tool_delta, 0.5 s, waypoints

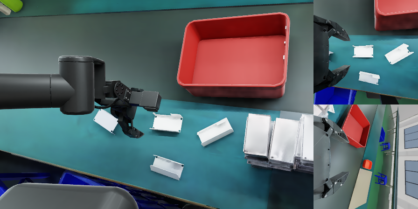R 173 647 314, -11 59 80, 99 1 13, 108. L -402 800 280, -1 100 -5, -21 -5 -98, 96. Camera 854, -39 85 35, 91 41 0

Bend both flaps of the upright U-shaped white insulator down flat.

L525493498486500500442
